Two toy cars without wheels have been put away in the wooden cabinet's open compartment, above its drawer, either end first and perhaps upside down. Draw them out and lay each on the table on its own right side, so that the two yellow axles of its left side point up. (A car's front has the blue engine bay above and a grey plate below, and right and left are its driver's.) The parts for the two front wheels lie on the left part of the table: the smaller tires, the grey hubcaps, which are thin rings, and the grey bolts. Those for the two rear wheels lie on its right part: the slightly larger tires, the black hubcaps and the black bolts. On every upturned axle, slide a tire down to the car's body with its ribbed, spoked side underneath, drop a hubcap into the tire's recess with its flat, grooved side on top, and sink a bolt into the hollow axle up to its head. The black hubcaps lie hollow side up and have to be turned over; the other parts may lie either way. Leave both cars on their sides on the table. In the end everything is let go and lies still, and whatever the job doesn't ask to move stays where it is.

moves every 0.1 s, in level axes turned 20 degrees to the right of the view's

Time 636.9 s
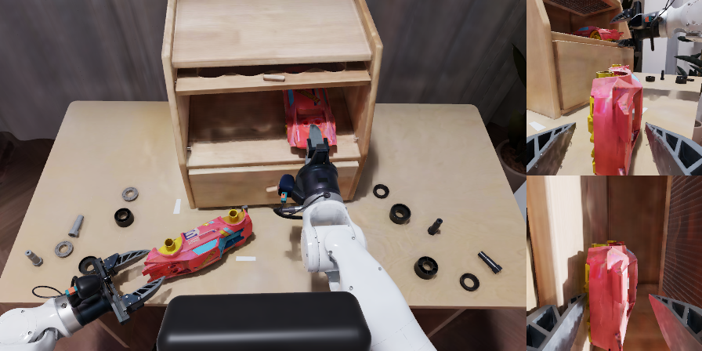C586 R518707297459507591498400507058e604712187 L462744216560505580580501440062e453694108

R499501503
hold
hold
hold
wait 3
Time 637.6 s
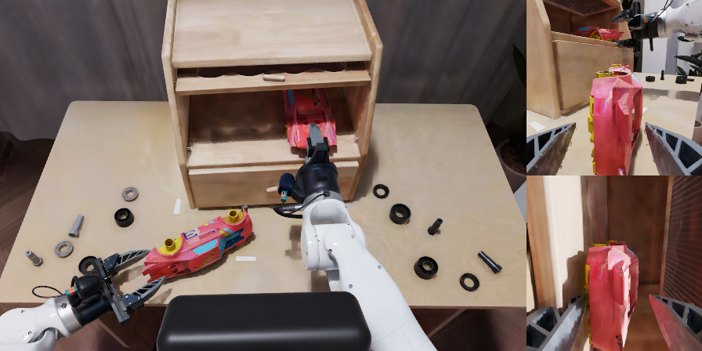C586 R518707298460507591498400507058e603712188 L462744216560505580580501440062e453694108

R500500500500501499460
R500500500500501499460
R499500499500500500460
R500500499500500500469
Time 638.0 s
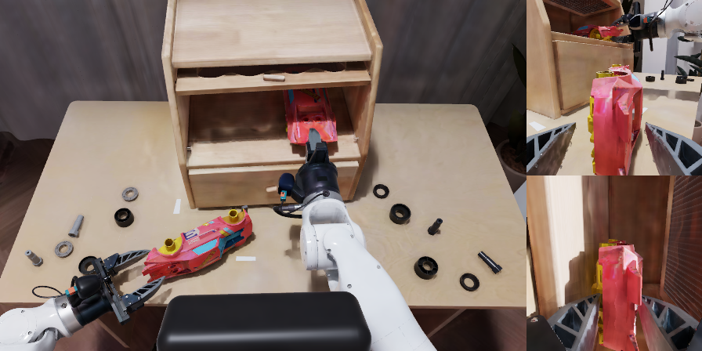C586 R518707298460508591497400507032e603712188 L462744216560505580580501440062e453694108

R500500500500500500469
R500500500500500500469
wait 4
R502497495501500500490 L495497494
R504493490502500501490 L490494488
R509491479503500501490 L486488483498499501500
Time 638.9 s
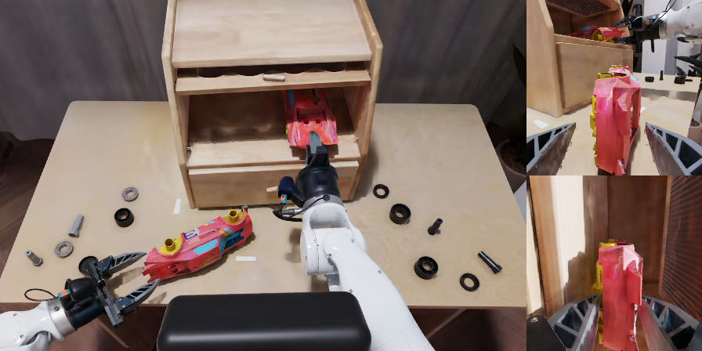C586 R519706295460507591498400506033e605712186 L459743213560506580580500440062e452692106

R513489471504500501490 L485483481496498501500
R509494479 L491487488498498501500
R510496479 L494487493497497502500
R515496473502501501490 L494482492494496502500
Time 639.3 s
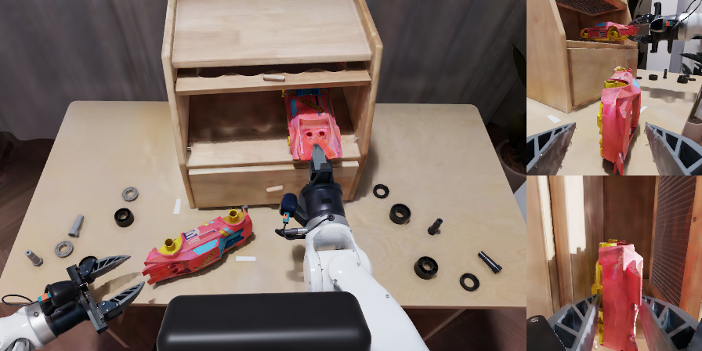C586 R524705285460504592499400504033e612710178 L455738208556512582583498444062e450683099

R516496469 L494478491493496503500
R518498470501498501490 L495478494492496503500
R521497470502496501490 L494478497491495503500
R522498473502497500490 L494478499492495503500
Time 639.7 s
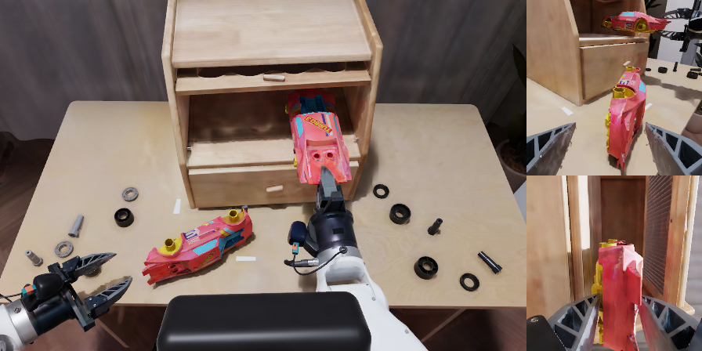C586 R531705273458502591500400502033e623705169 L452730205548525584587495451062e447671091

R524498476502494501490 L493483505492495503500
R528497478503490502490 L489487511491494504500
R528498483503491501490 L490489511492495503500
R528499485503490500490 L489493516492495503500
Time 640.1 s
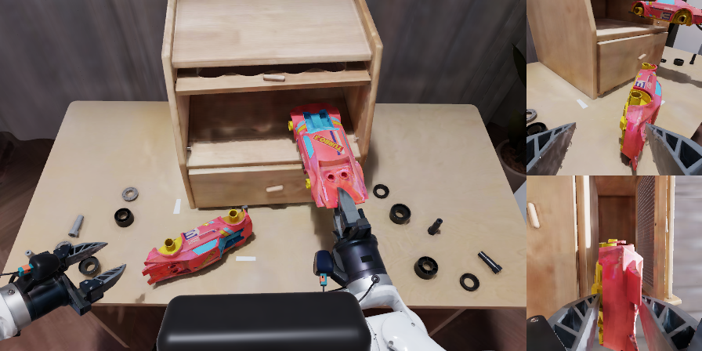C586 R541704264446497584503400499033e637693162 L447727209540538583591493460062e446665089

R530497484504488501490 L486497521490494504500
R528499487503490500490 L489497520492496503500
R529501487502489500490 L488498521492495503500
R532500485502486500490 L485502523490493504500e484497518
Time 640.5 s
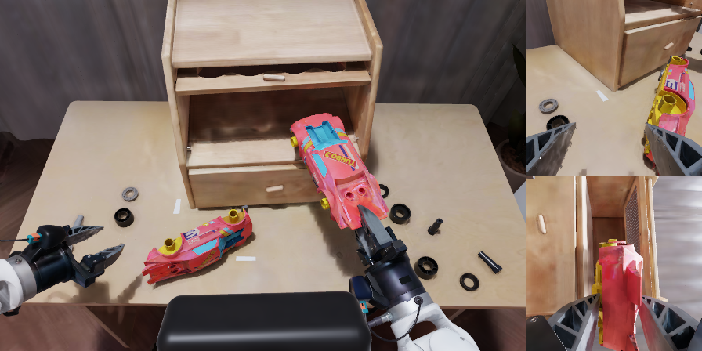C586 R552703258432492572506400495033e648678161 L440727217529552580595492470062e440662095

R526501490501489499490 L490500518492496503500
R526505491500489499490 L490506518491496502500
R529504487501485501490 L485513522488493504500
R522506494500491499490 L490509514492496503500
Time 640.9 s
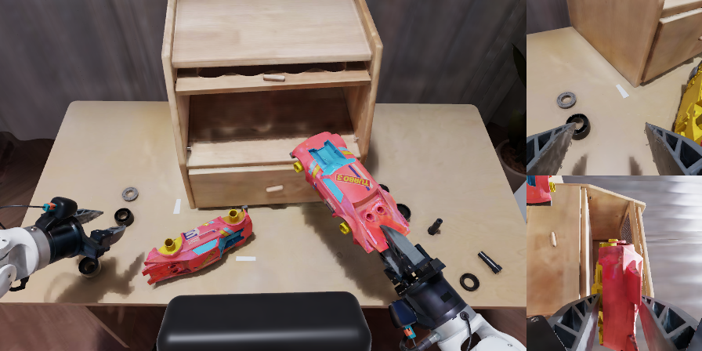C586 R563705253420492559508400496033e654666163 L435729225521563575597493479062e432659105

R518512495499491500490 L491514512491496503500
R519515489499486504490 L486521515488492503500
R516514496500492501490 L488516510491495504500e498518515
R506506501 L499510504496498501500e503519504
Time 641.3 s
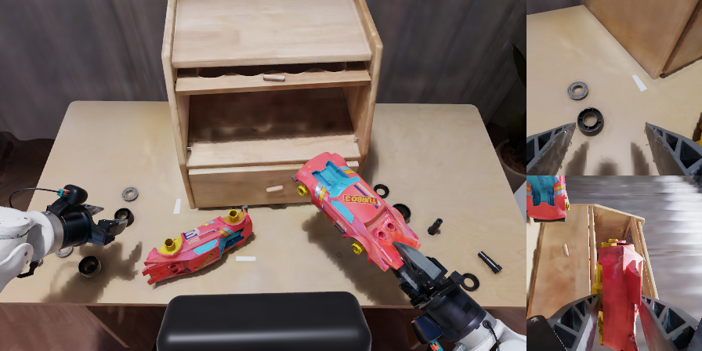C586 R569710250413490548510401499033e655665168 L432735230513572568599495486062e429660113

R504509496496495502490 L494512511493496501500
R509520492491491503490 L485519519488493504500
R508516496494495501490 L491512515493495502500
R505515497492497500490 L493511512495496501500
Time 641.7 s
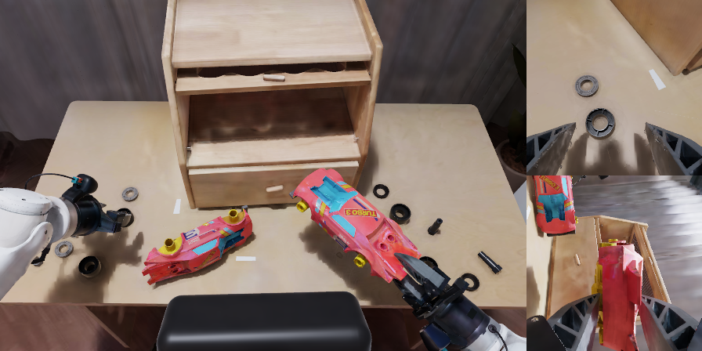C586 R571715247409492542513401509033e655664171 L427740235506580560600497494062e431672120

R503518494486495501490 L489515513491494503500
R504523495482496500490 L492512513493495502500
R502523497482497500490 L494508509496497501500e498503517
R500522498482498501490 L495505503497498501500e495494509
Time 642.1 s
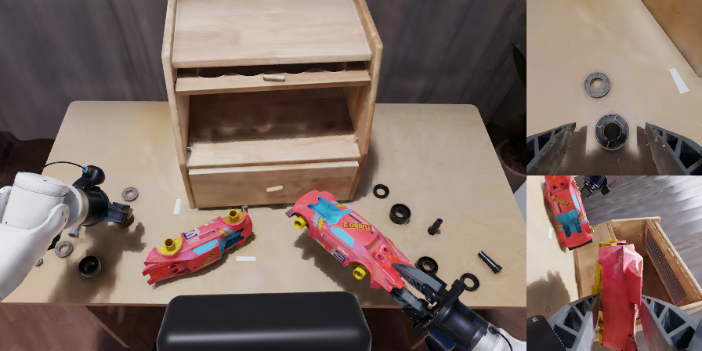C586 R572725245408501538513407535033e656663175 L425744240501585553600499500062e432677128

R499521500483499501490 L498502500
R498518501483500501490
R498516502482500502490
R498512503483499503490
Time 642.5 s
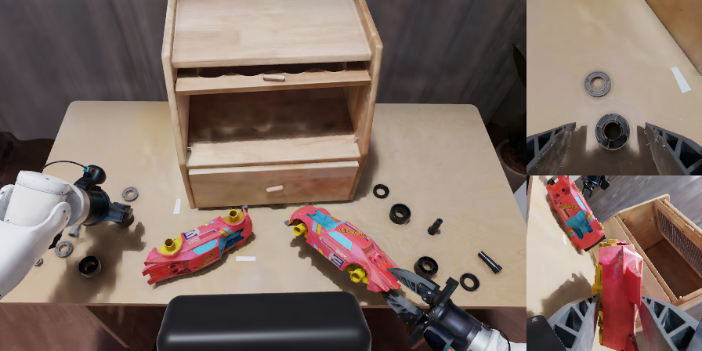C586 R572732245407509537515420558033e656663181 L424745240500585552600500500062e431676129

R498508504483500504490e499494522 Le494489501
R498505505483500505490e499493521 Le494487501
R497506504483500505490 L499501498
R498505506484501505490
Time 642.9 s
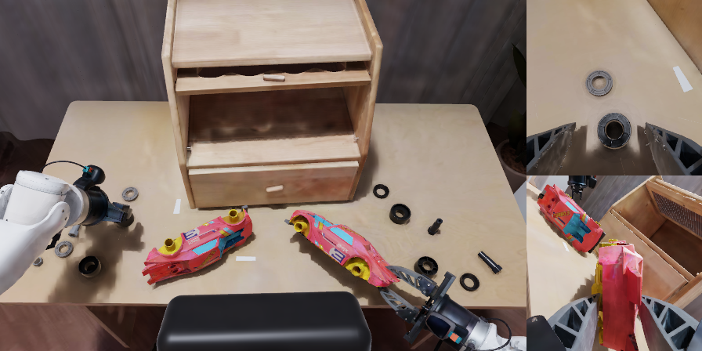C586 R571735248407511536522439576033e655661188 L424745239500585552600500500062e430673129

R498504506484500506490
R498504506483500506490
R498504506483501506490 Le495489501
R498503505484500505490 Le495489502
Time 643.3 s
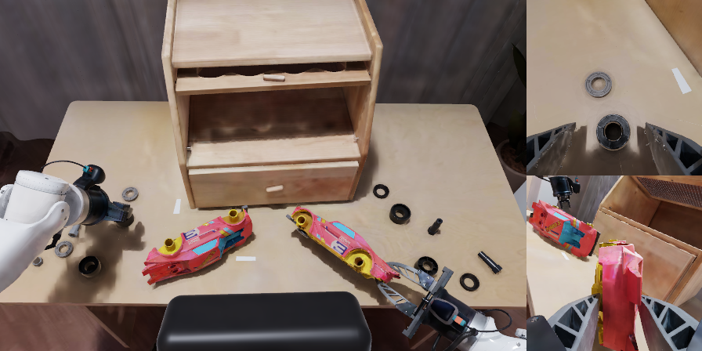C586 R570738250407512534527463589032e654662192 L424745240500585552600500500062e429672129

R499504506484500505490
R500505508486499506490
R501506509488498506490
R503508510490497506490
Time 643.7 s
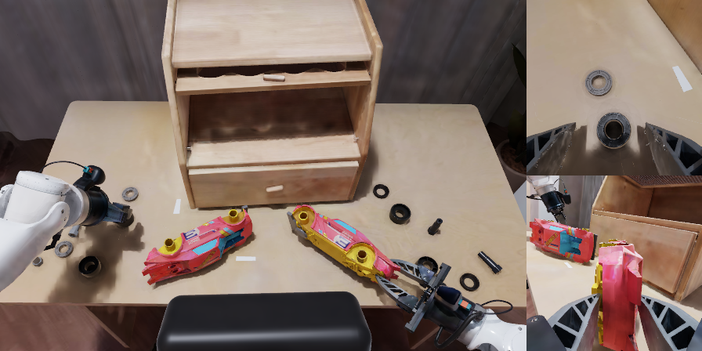C586 R571740252405511530528485595032e652666193 L424745239500585552600500500062e429671129

R504508509493497505490e493524493
R504507509495497503490e493523491 Le496491502
R505505509496498503490 Le496491502
R504504508496499503490
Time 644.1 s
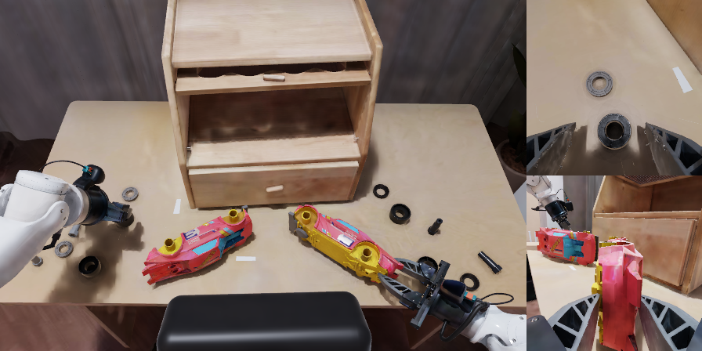C586 R572743255403508524524495597032e649674191 L424745239500585552600500500062e428669130

R503505508496499502490
R502504505498499502490
R502503504498499502490e494515494
R502503504497498502490e493515493
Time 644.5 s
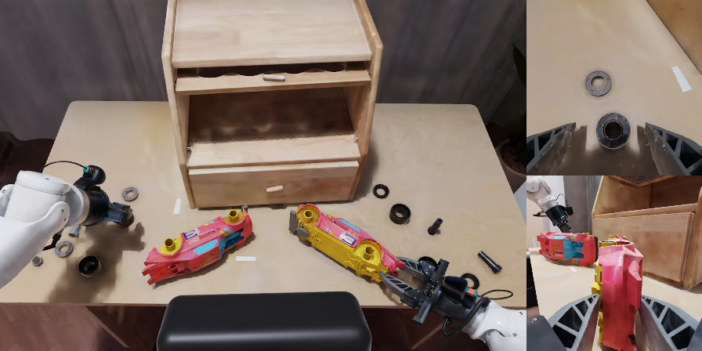C586 R572744256403506522522500598032e647679191 L424745239500585552600500500062e428669130

R503501505
R502499504 Le498494501
R501499502 Le498495501
R500499502
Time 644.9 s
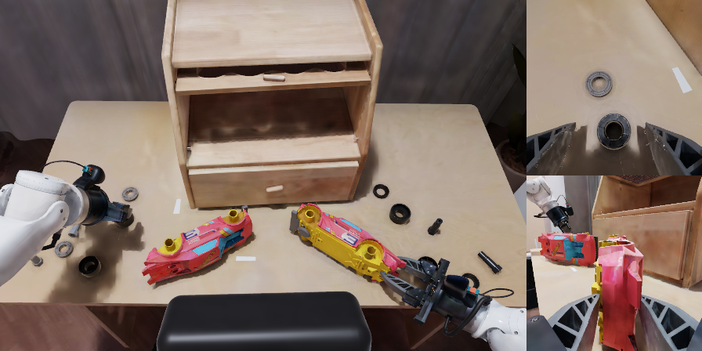C586 R573745257402505521521501598032e646681190 L424745239500585552600500500062e427668130

R500499502
hold
hold
hold
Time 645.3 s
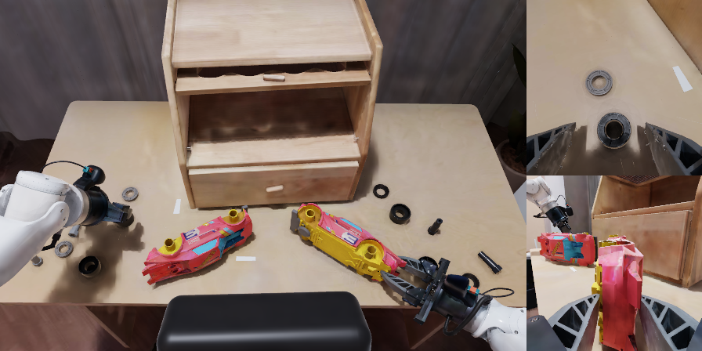C586 R573745257402505521521501598032e646681190 L424745239500585552600500500062e427668130

hold
hold
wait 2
R500500500500500500531 L500506501
R500500500500500500531 L501511502
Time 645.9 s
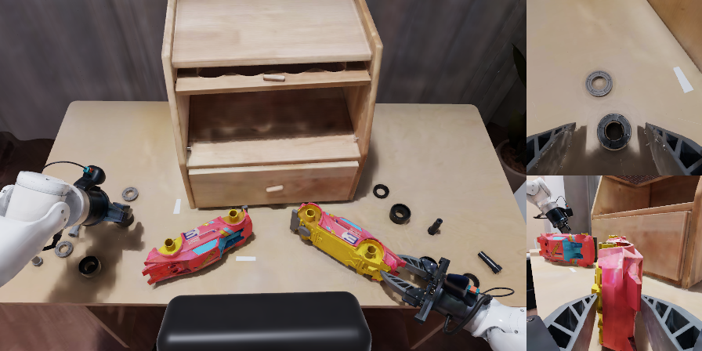C586 R573744257402505521522501598046e646681190 L424746240500585552600500500062e427668130

R500500499500500500526 L503518502
R500500499500500499506 L503521502
L502520500
Re498506492 L501516499
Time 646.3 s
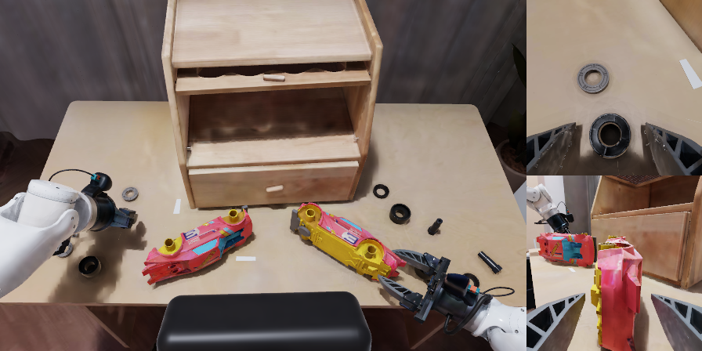C586 R573744257402506521521500598062e646680190 L425753241500585552600500500062e429671132

Re497508490 L500511499
L501508499
L500504500
L501503499
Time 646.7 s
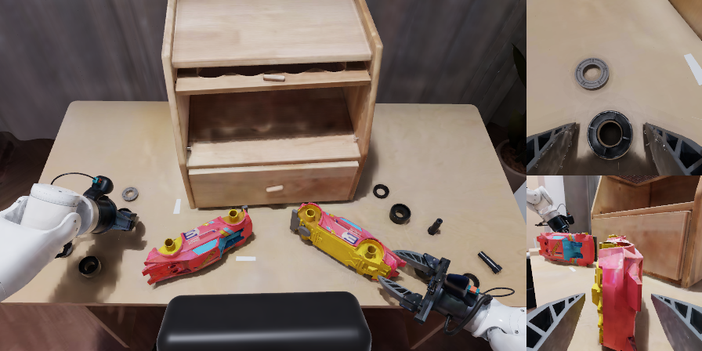C586 R573744257403506522522500598062e646682188 L425755241500585552600500500062e429672133

hold
hold
hold
hold
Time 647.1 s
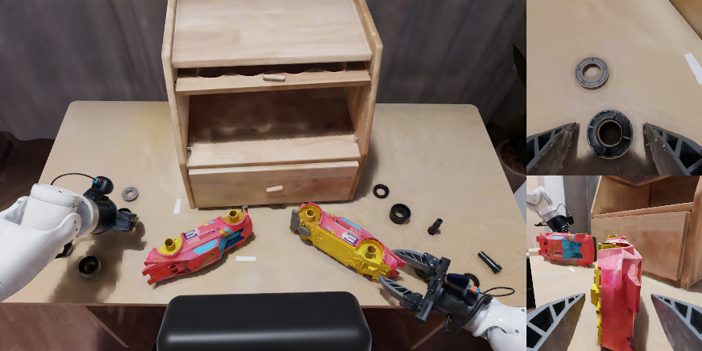C586 R573744257403506522522500598062e646682188 L425755240500585552600500500062e429672133

hold
hold
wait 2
L500500500500500500460
L500500500500500500460
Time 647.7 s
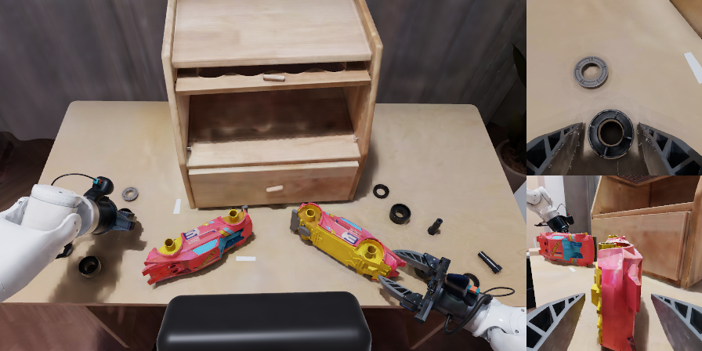C586 R573744257403506522522500598062e646682188 L425755240500585552600500500047e429673133

L500500500500500500460
L500500500500500500460
L500500500500500500460
L500500501500500500460
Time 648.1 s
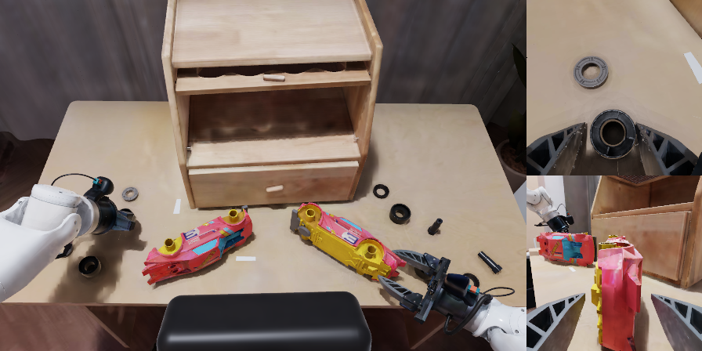C586 R573744257403506522522500598062e646682188 L425755240500585552600500500045e429672133

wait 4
R508497498 L500491500
R517494496 L501482500
R526484495500499501500 L512471502502499493490
R529475494499498502500e512481494 L524466504503497486490
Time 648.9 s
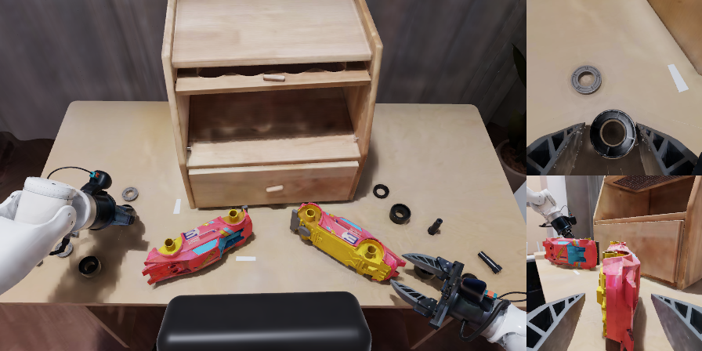C586 R580739255402504520520502598062e649677187 L429748241506585553600492502045e428670131

R523463495497496503500e514475496 L536466505504496479490
R516453496495494504500 L545467505504496475490
R496449497495492505500 L548468505504496473490
R480451497495492505500 L548469505505496473490
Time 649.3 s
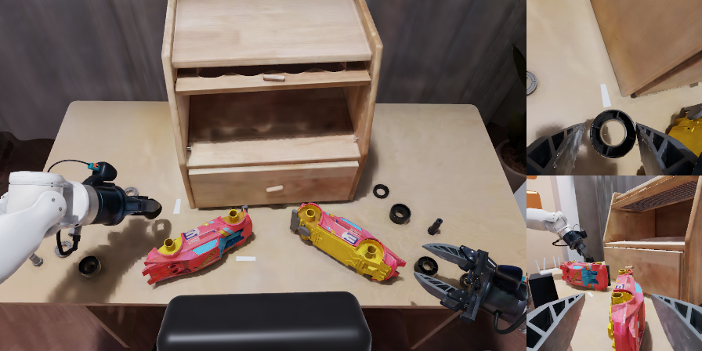C586 R583721254401499512511510599062e653666188 L448735243533574558589455507045e428669128

R465451497495491506500 L548469505505496473490
R458453498495491506500e502483511 L548469505504496472490
R454453498495492506500e500490510 L549469505504495472490
R454453499495492506500 L550470505504495472490
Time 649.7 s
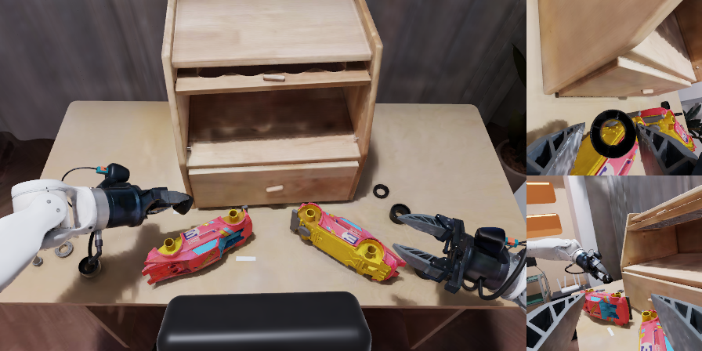C586 R566702253400491500499519598062e654660193 L468722245555552566562422509045e429671126

R450461499495491506500 L551470504504496472490
R447469500495492507500 L550469504504496472490
R441481500495492507500 L551469504504496472490
R437488500495492508500 L551469504505496472490
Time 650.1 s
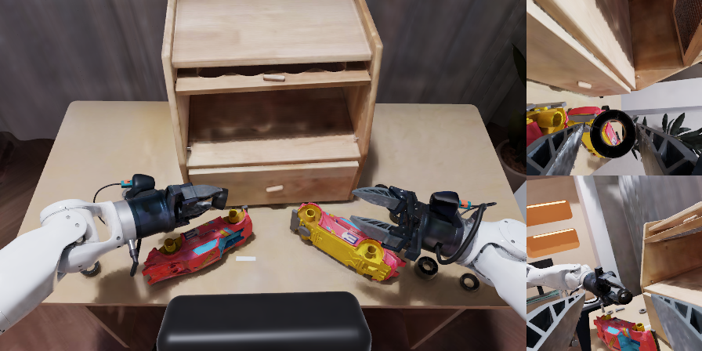C586 R543692252402482489485527595062e648671197 L489709247565522572525403507045e433678125

R442492501496493507500 L551469503505496471490
R450495502497494506500 L551469503504496471490
R465497503497496504500 L545473502503497475490
R476499503498498502500 L539476502503497478490
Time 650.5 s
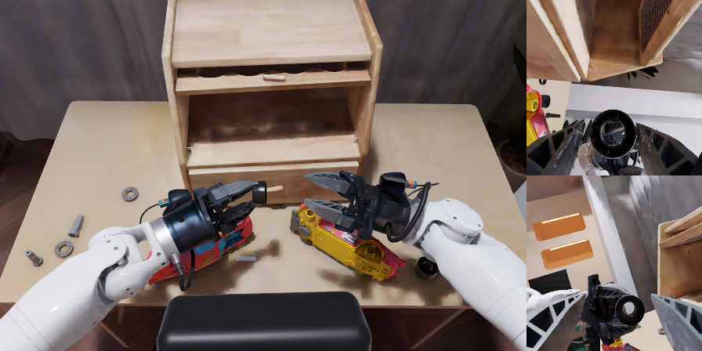C586 R526690252405474482475530592062e637686202 L506699249564495576490401502045e440688125

R489501503 L528483502502497484490
R497501502 L520488500501499489490
R500501502 L509493500501500494490
R500501502 L503497499
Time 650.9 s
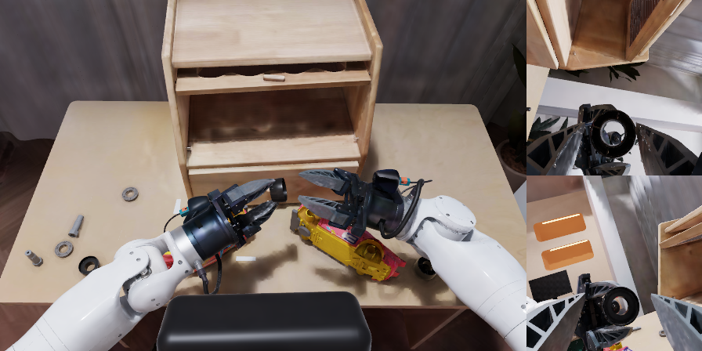C586 R523690252405474482474530592062e635688203 L514693249560482578473404499045e446695126

Re497504499
hold
hold
hold
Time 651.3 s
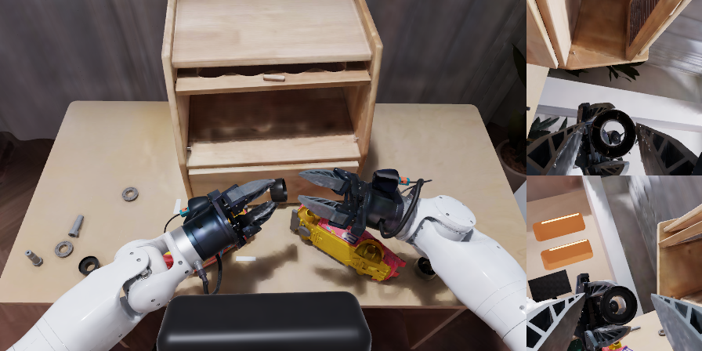C586 R523690252405474482475530592062e634689203 L514693249560482578473404499045e446695126

hold
R496501499
R493503498
R488505497
R485505496
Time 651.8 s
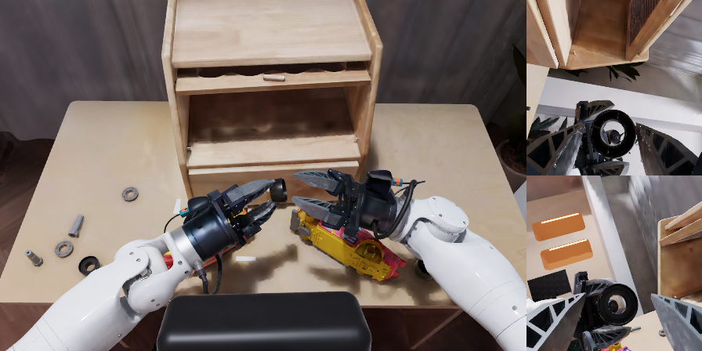C586 R520692252405474482475530592062e633690203 L514693249560482578473404499045e446695126

R486504495
R488503495
R491502496
R493500497
